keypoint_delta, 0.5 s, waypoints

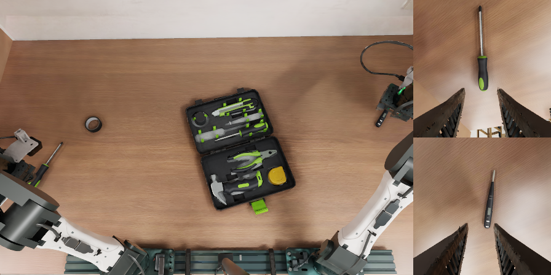R 545 827 400, 5 99 15, 84 4 -54, 44. L -546 805 200, -6 100 4, 87 7 -48, 54. Camera 886, -2 93 35, 100 2 0

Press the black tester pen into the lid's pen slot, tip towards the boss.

R508492496515500502504497501 L500500500504500498496500502
